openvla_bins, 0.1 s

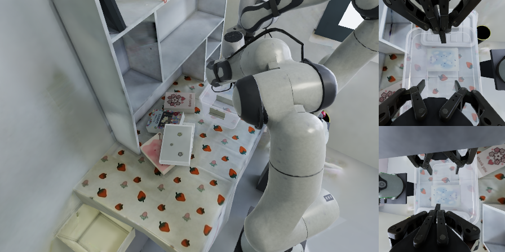R 271 -292 1207, 2 78 63, -87 -29 39, 2. L 206 -194 1177, 14 39 91, 87 39 -30, 84. Camera 989, 0 -60 -80

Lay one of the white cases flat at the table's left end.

117 137 121 130 125 124 111 116 141 116 126 126 124 196
